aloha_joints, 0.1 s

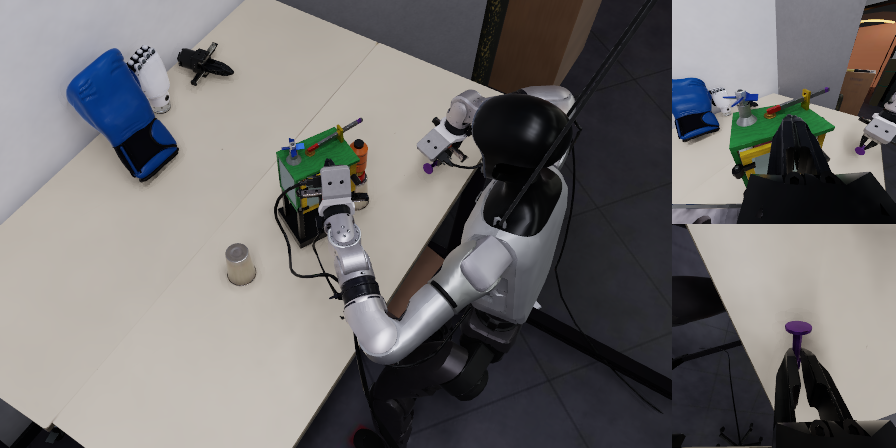R joints -19 -74 19 -38 1 60 66, 215 -214 54, 17 15 -97, 95 -28 12, 8. L joints -41 71 -32 -25 -77 6 -6, 332 54 248, 63 -78 0, -78 -63 0, 0. Camera -96 729 1237, 29 -48 -83, -85 -52 0
[-0.718, 1.235, -0.554, -0.429, -1.340, 0.105, -0.111, 0.00, -0.325, -1.295, 0.331, -0.671, 0.016, 1.050, 1.152, 0.10]

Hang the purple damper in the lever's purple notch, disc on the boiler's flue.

[-0.718, 1.235, -0.554, -0.429, -1.340, 0.105, -0.111, 0.00, -0.318, -1.320, 0.328, -0.709, -0.129, 0.845, 0.987, 0.00]
